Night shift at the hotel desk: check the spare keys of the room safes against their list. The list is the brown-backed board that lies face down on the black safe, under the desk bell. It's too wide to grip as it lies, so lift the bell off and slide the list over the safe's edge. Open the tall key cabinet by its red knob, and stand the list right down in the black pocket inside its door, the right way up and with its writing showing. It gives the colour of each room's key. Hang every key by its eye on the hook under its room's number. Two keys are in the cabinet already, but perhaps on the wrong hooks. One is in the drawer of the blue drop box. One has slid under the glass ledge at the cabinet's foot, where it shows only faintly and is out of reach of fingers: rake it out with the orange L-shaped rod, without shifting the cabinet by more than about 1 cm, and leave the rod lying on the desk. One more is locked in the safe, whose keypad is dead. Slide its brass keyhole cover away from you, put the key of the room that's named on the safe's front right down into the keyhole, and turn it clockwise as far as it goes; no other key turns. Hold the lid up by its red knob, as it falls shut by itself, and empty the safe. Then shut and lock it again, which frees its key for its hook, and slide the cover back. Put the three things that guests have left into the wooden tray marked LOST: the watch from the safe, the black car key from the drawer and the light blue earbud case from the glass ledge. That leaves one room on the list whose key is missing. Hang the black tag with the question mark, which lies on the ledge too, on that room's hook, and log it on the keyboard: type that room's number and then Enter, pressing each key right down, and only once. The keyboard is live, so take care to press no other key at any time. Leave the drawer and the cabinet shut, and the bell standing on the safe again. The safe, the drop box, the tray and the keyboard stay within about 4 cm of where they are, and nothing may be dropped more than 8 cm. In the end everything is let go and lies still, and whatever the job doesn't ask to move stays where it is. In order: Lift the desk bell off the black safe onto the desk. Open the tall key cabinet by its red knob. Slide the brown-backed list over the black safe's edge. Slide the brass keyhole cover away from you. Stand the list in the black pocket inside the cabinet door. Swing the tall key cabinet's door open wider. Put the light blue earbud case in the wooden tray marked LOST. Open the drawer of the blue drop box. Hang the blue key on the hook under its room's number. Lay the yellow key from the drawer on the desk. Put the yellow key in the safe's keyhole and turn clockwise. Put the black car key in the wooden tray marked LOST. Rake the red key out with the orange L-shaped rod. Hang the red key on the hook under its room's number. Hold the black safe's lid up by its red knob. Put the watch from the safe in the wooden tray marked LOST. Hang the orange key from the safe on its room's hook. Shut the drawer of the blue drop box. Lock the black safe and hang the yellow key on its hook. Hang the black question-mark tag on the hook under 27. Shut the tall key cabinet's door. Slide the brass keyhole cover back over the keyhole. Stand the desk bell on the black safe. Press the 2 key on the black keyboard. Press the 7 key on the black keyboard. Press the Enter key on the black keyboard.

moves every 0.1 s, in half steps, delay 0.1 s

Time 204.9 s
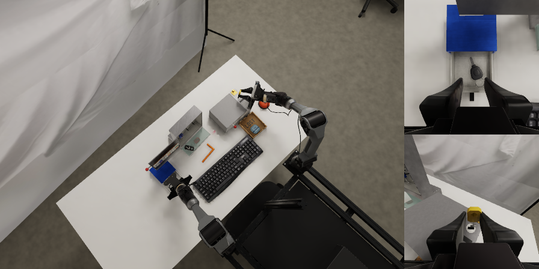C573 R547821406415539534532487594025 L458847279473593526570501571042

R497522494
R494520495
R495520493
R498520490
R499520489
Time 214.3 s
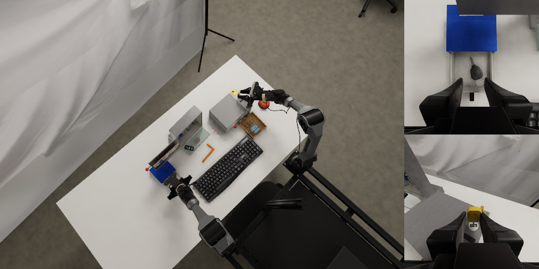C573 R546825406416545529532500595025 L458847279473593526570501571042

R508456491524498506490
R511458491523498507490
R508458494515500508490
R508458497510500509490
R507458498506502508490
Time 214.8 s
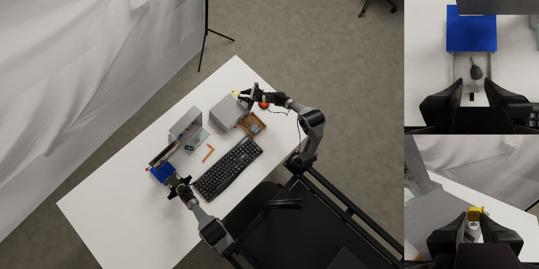C573 R547824405416544532530490595025 L458847279473593526570501571042

R507458498506502508490
R506458500505502510490
R506458500505502510490
R506458500505502510490
R506458500505502510490
R506458500505502510490
R506458500505502510490
R504458498505500510490
R506458500505500510490
R506458500505502510490
R503460500503500508490
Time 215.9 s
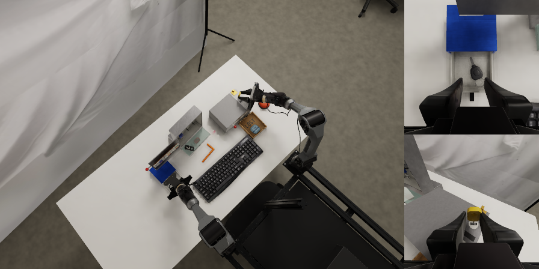C573 R547824405416544532530489595025 L458847279473593526570501571042

R503460500503500508490
R503460500505500510490
R501462501506500508490
R501462501506500508490
R503464500505500507490
R500464500505500507490
R500464500506500508490
R501462501506500508490
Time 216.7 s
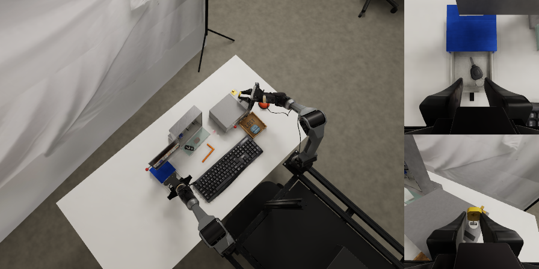C573 R548823405416543533531489594025 L458847279473593526570501571042

R494472500505498507490
R487476496503496506490
R486482495502496507490
R487486496502496504490
R490488499
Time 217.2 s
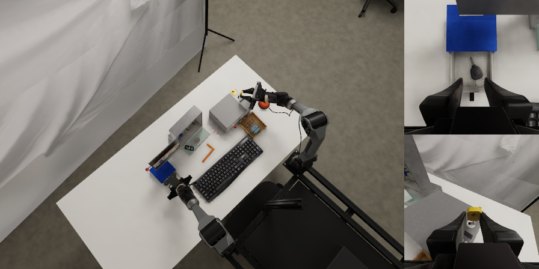C573 R549821405415541534532489594025 L458847279473593526570501571042

R493492502
R497496500
hold
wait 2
R499502499500500497490
R500504497501500493490
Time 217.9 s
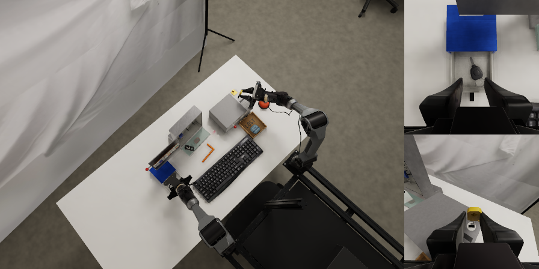C573 R548820405415540533531488594025 L458847279473593526570501571042

R498506496501500487490
R501508499502500483490
R503510500502500483490
R503510503502502486490
R503512503501502490490
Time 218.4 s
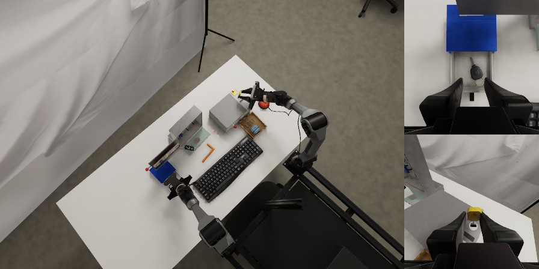C573 R547820404417546532529486595025 L458847279473593526570501571042

R502512504501502496490
R503510506
R503510506
R503510506
R502510504
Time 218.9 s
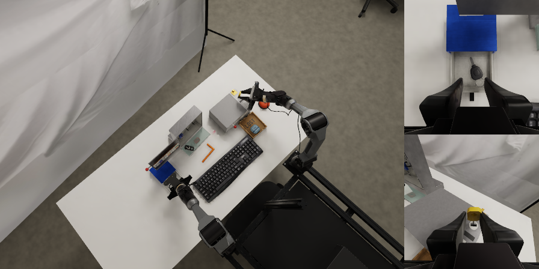C573 R547820404418547532528484595025 L458847279473593526570501571042

R503510506
R503512506
R503510503
R503510503
R501506501
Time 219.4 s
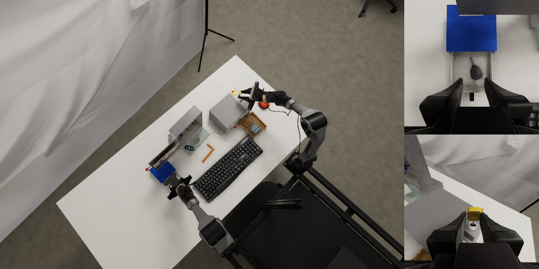C573 R547821404418547533529484595025 L458847279473593526570501571042

R501506499
R501504499
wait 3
R501506499
R503508497500500497490
R501508499
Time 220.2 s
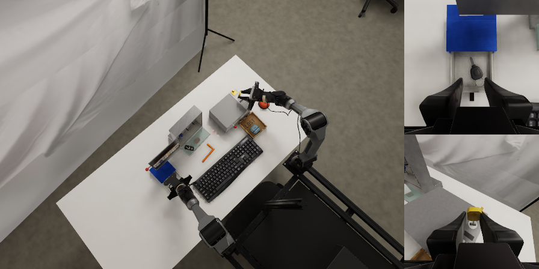C573 R547822404419548533529484594025 L458847279473593526570501571042

R499508501
R496508502
R496508502
R496504502
R499506501
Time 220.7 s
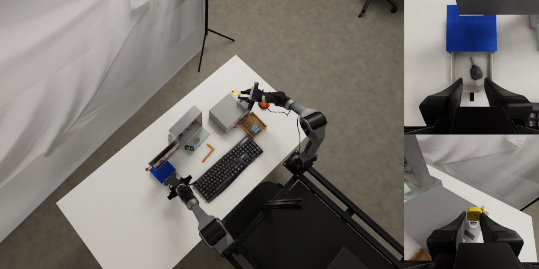C573 R547823404419548533529484594025 L458847279473593526570501571042

R497508500
R499508499
R500510497
R500510497
R500512497
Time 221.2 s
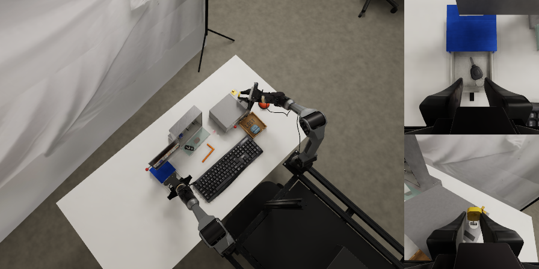C573 R547824404419548533529484594025 L458847279473593526570501571042

R500514497
R500512497
R501510496
R501508496
R501508496
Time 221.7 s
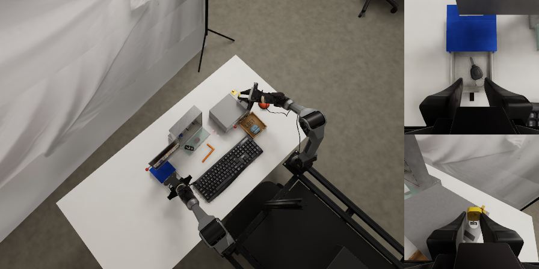C573 R547825404419548534529483594025 L458847279473593526570501571042

R501508496
R501508496
R500506497
R500506497
R500506497
R500504497
R500504497
R500504497
R500504497
R500504497
R500504497
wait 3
R500504500496500502490
R501508501492500500490
R500510503487500502490
R502510504486500503490
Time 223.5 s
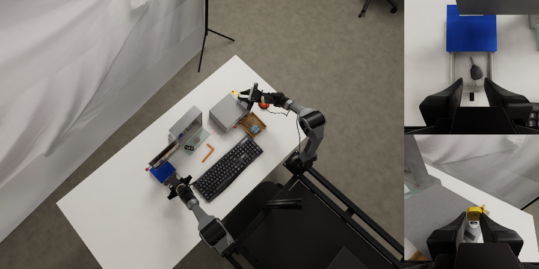C573 R547826405419548533530485594025 L458847279473593526570501571042

R500510503486498503490
R500510503487496502490
R500510503489496503490
R500510503490496502490
R500508503490496502490
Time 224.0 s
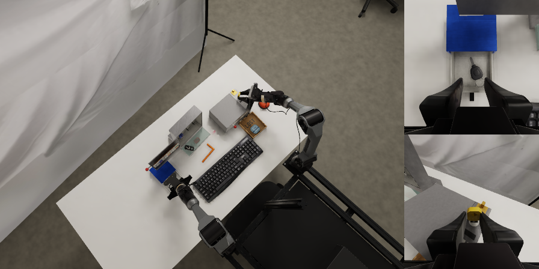C573 R547828406418550529531495595025 L458847279473593526570501571042

R500508503490496502490
R501506501493498502490
R501506501
R500506500
R500506500
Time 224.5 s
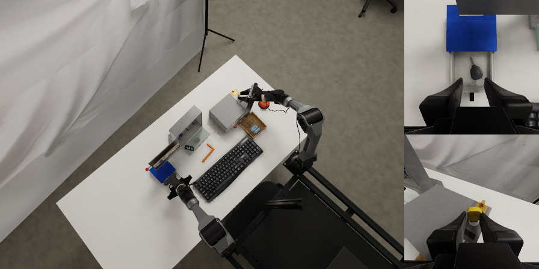C573 R547829406417549527531499595025 L458847279473593526570501571042

R500506500
R500506500
R500506500
R500506500
R500506500
R500506500
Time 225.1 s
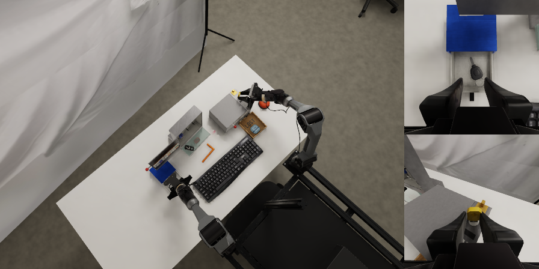C573 R547829406417549526530500595025 L458847279473593526570501571042

R500504500
R500504500
R500504500
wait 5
R500504500500506500490
R500502500500512500490
R501502499500524500490
R500498497501532501490
R500498497501540501490
R497498497500542500490
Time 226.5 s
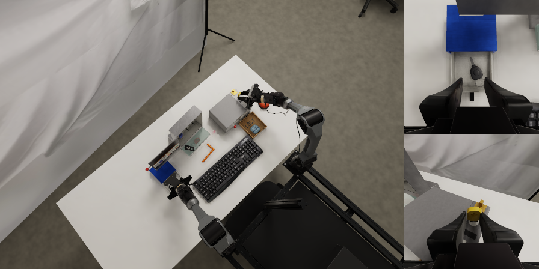C573 R547829406420548536541500591025 L458847279473593526570501571042

R499498499500544500490
R500500497497546500490
R501502499499546499490
R501502499499546499490
R501502499499544499490
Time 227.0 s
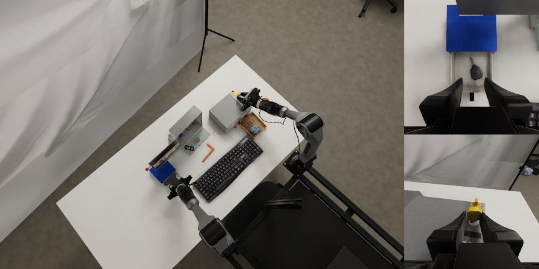C573 R547829406434548558566499575025 L458847279473593526570501571042

R501502499497544500490
R501502499497544500490
R501502499497546500490
R501502499494546500490
R501504499493544502490
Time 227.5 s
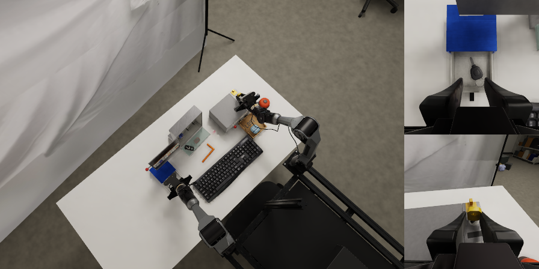C573 R547829406455547576585498552025 L458847279473593526570501571042

R501504499493544502490
R501502499493544502490
R503500500494542503490
R501502501494542503490
R503502500494534503490
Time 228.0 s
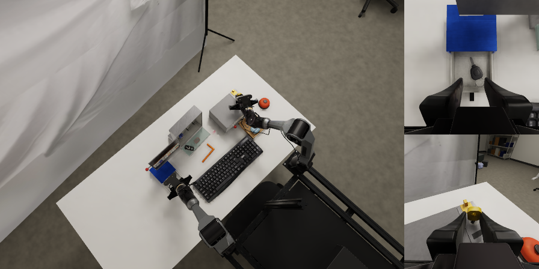C573 R547829405480546586597498524025 L458847279473593526570501571042

R503500500494526503490
R500502500493514505490
R500502500493508505490
R501502499493504505490
R500502500493504505490
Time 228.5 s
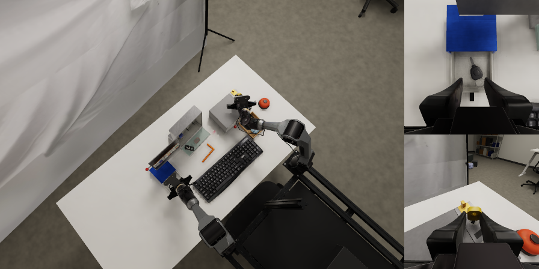C573 R546829405490546588599497512025 L458847279473593526570501571042

R500502500493504505490
R500500500494504503490
hold
hold
hold
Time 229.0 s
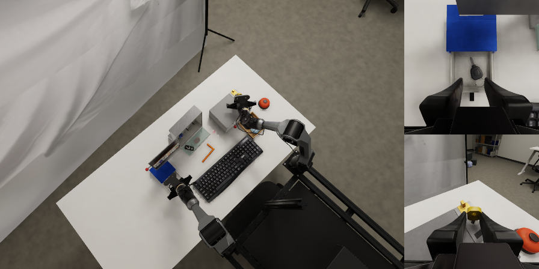C573 R546829406492548588599497511025 L458847279473593526570501571042

hold
hold
R500500500497496503506 L499502501500494497500
R500500500497492503500 L500504503498488496500
R500500500497490503500 L500508506495476493500
R501500499497488503500 L500514508494468489500
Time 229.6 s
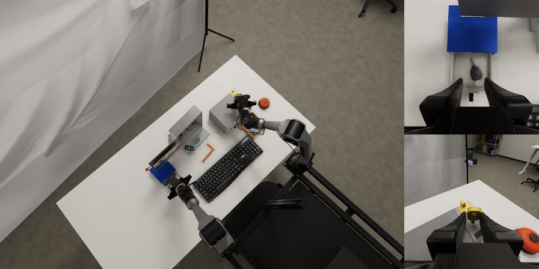C573 R547829406490549587599498512025 L458847280472593525567500574042

R500500497499492501515 L502518510492462488500
R500500497500492500515 L503520508491458486500
R501494499503496497508 L502520507491458486500
R506474508508500500500 L503520506490462488500
R506470511511500499500 L500526503492474490500
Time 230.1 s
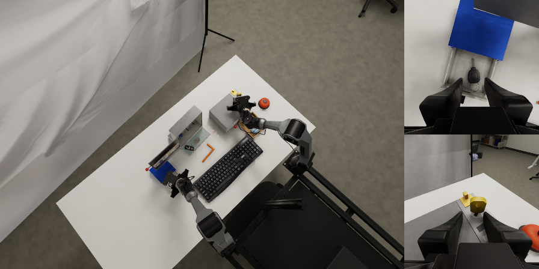C573 R546834404485554583599501517039 L458850282474596514545499589042

R505472510508500500500 L496534502494484495500
R508468491507502501500 L494536500496492496500
R510470474 L494534500
R507460466502496504500 L493522502
R503452464499490507500 L492512503
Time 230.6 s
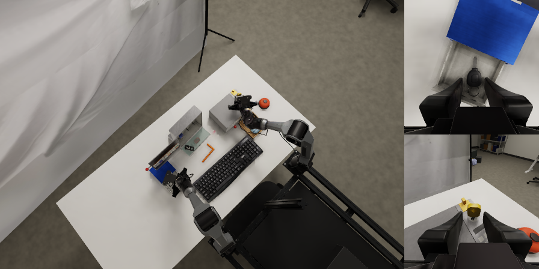C573 R547828403485550585599500517039 L458856283477597508536500593042

R500442494499478513500 L492506503
R494438522498468517500 L494506503
R493456526498472514500 L494506503
R503454524498466511500 L494506503
R514448523498460509500 L496504502
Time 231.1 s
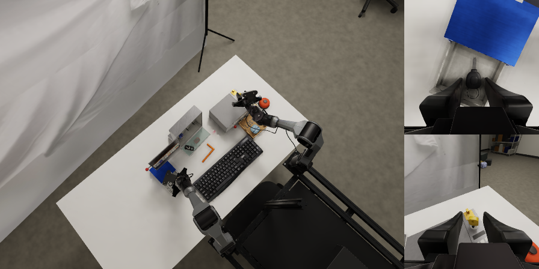C573 R548816405469547583595509531039 L457857283477597509536500593042

R512462514497468506500 L497504500
R528468501494468500500 L499504499500500500495
R546472494490466493500 L500504500500500500495
R546478491491470492500 L500504500500500500492
R554488482490474488500 L501504499500498500492
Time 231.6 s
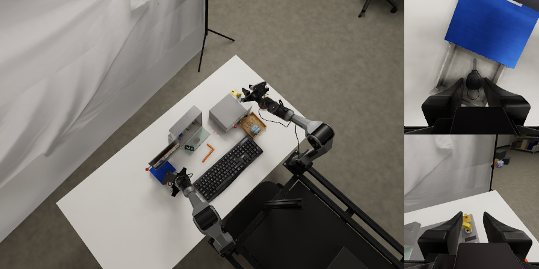C573 R555807408451549572586513550039 L457857283476597509536500593037

R564500474486476482500 L501504499500498500492
R574506470483476480500 L504504498500500500492
R578512465482482478500 L504504498499500499492
R577516462482486478500 L506504497499500499492
R577518462480490477500 L506502497499500499495
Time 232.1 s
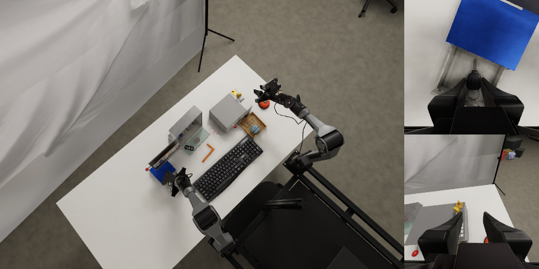C573 R571805404447560561579508561039 L456857283476597509536500593028

R552514472485492484500 L504502498499500499495
R552516469484496485500 L504504498499500499506
R561514466484498485500 L504502498
R572516463482498481500 L504502498
R551514471485498487500 L504502498
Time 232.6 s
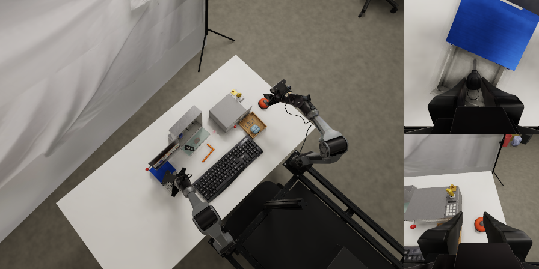C573 R585808398454572553578504563039 L456857283476597509536500593028

R544514470485498487500 L504502498
R543514471485500489500 L504502498
R543512471485502489500 L503502497
R538512473487502491500
R530510476488502492500
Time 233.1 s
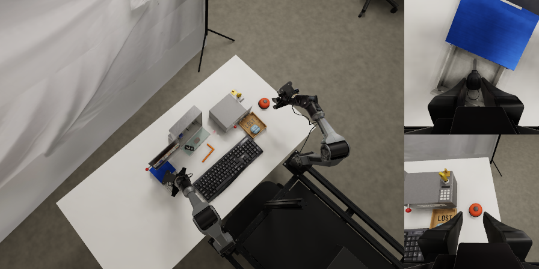C573 R595809394461580547578501563039 L456857284476596509536500593028

R522508482491500495500
R518506484493500496500
R515506484493500496500
R513506485493500496500
R513506485493500496500
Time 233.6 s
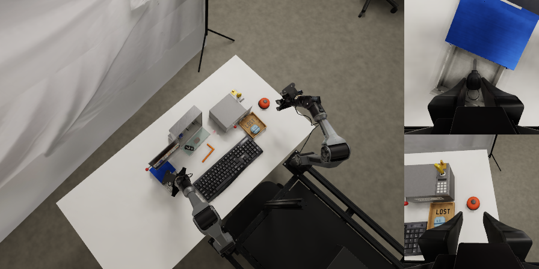C573 R600810391465583544579500562039 L456857284476597509536500593028

R515506487493502496500
R512506487493502499500
R507504490
R501504493
R498502493
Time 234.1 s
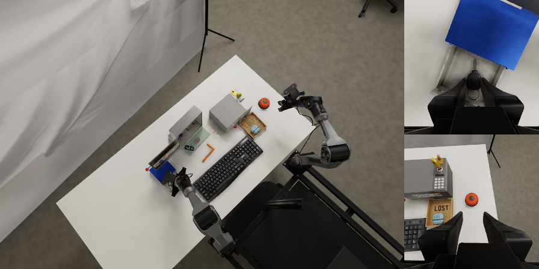C573 R603811390468584543579500561039 L456857284476597509536500593028

R498502493
R498502493
R498502496
hold
hold
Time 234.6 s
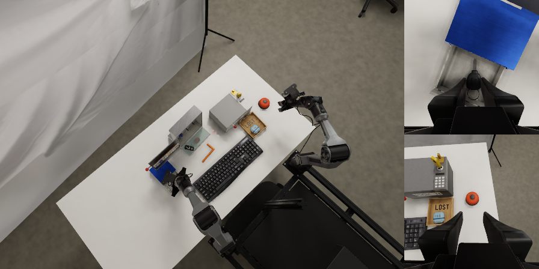C573 R603811389468585541579500561039 L456857284476597509536500593028

hold
L501482496
L504464493
L511440494501502501500
L515416498
L533416517507510507500
L552426531510516509500
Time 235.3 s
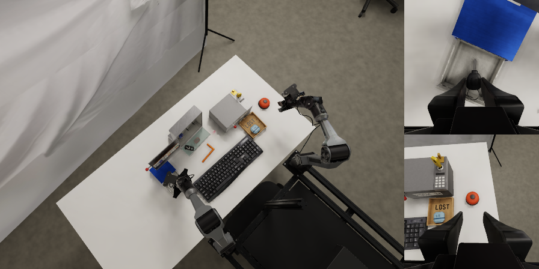C573 R603811389468585541579501561039 L460851281477597507536501593028

L561438540512518511500
L563442544515518511500
L560442547516516512500
L560442547518516513500
L539450538515512511500
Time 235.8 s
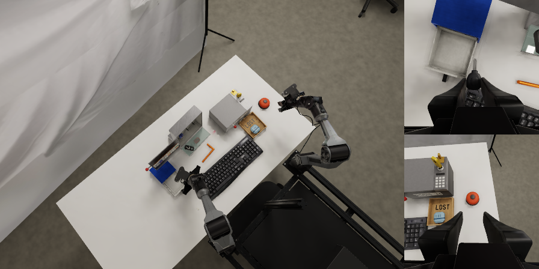C573 R602811389467585541579501561039 L476844286476596513546499589028

L539448538515512511500
L547446543516514512500
L560442547516516512500
L542450540515512511500
L543450539515512511500
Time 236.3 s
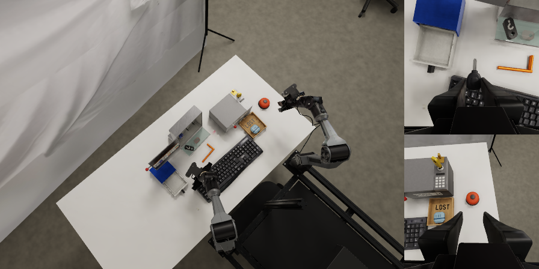C573 R603811389467585541579501561039 L489840292474594520555497583028

L549446544516514509500
L560440550517516510500
L543444545517512508500
L543444550519512509500
L550442559520516510500
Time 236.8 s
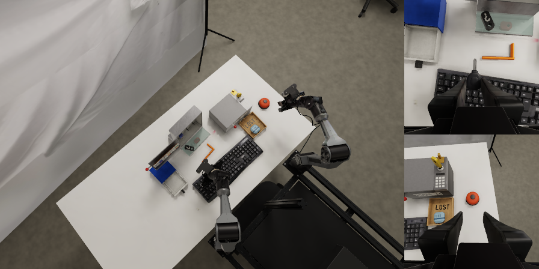C573 R603811389467585541579501561039 L501837296473593525563498578028

L561442566522518509500
L544448556520514508500
L544456556517514508500
L551458563517514508500
L561456572519518509500
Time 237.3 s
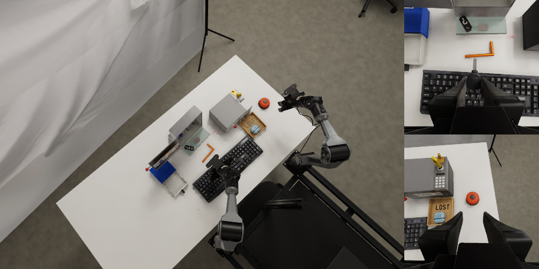C573 R603811389467585541579501561039 L512834304472590533571496571028

L545458560517514508500
L543462563519514506500
L547464570519516506500
L558464579520518508500
L543462566519514506500
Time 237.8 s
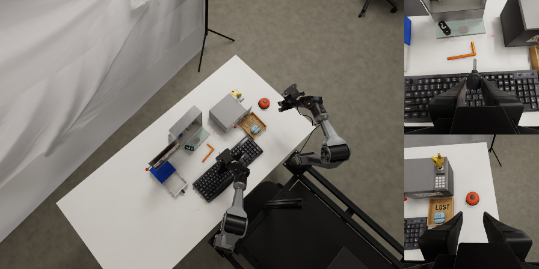C573 R603811389467585541579501561039 L523834313472587540578497562028

L542464570519514506500
L545468579519516506500
L555470588520520505500
L542468570519516503500
L540468575520516505500
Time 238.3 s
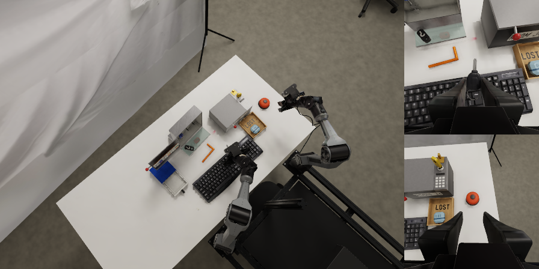C573 R603811389467585541579501561039 L533836324472585546584498554028

L544470586520518505500
L553474597523522505500
L540470577520518502500
L540470577521518503500
L542470587520520505500
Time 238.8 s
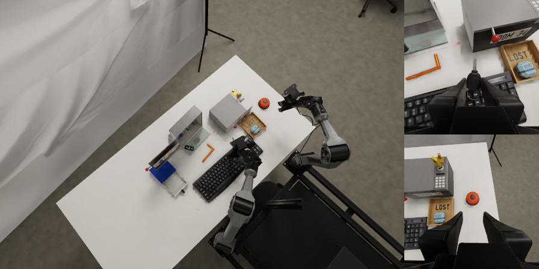C573 R603811389467585541579501561039 L540840335474582552589499547028

L549474598522524506500
L539468579520520505500
L540468577521520503500
L542468584521520503500
L550470597523522505500
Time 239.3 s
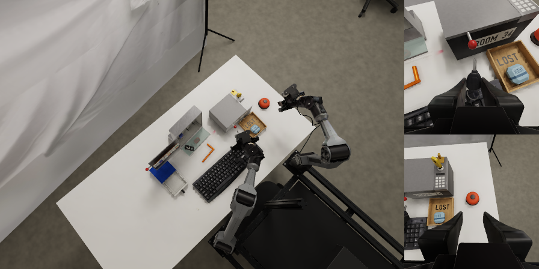C573 R603811389467585541579501561039 L547845347477579557593500537028

L539464576519518503500
L540464575519518503500
L542464579520518502500
L543464580520518502500
L534464566517516502500
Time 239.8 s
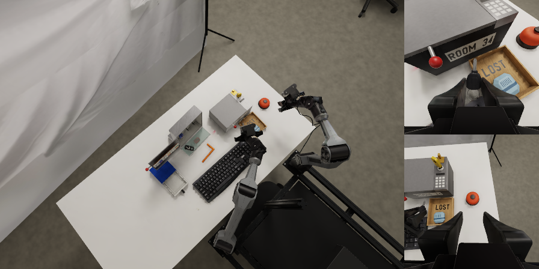C573 R603811389467585541579501561039 L555849360482574564597501526028

L524470551514512502500
L517476540513508501500
L516484533511506499500
L513488528510504498500
L512484522510504498500
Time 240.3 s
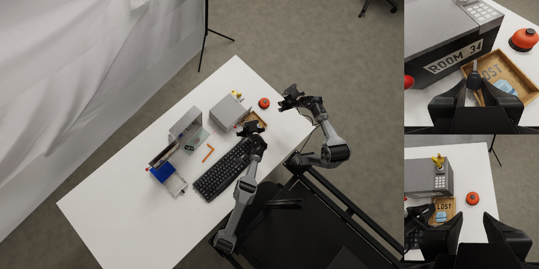C573 R603811389467585541579501561039 L558851367484572568598503520029

L511486518510504498500
L511492515508504497500
L511498515508504497500
L511500515508504497500
L509502514507504498500
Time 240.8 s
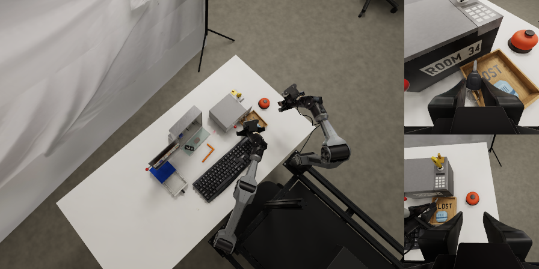C573 R603811389467585541579501561039 L558851368484570569598503520028

L509502511506504497500
L509502511504504498500
L509504511
L508502510504502498500
L509502508
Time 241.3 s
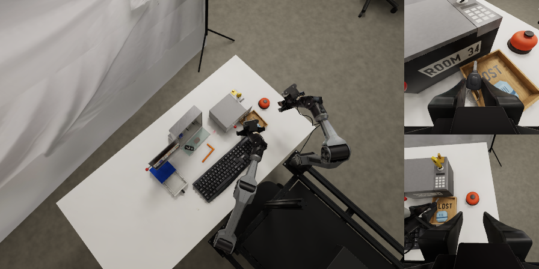C573 R602811389467585541579501561039 L558852369484570570598503520028

L509502508
L509502508
L507502507
L507500507
L507500507
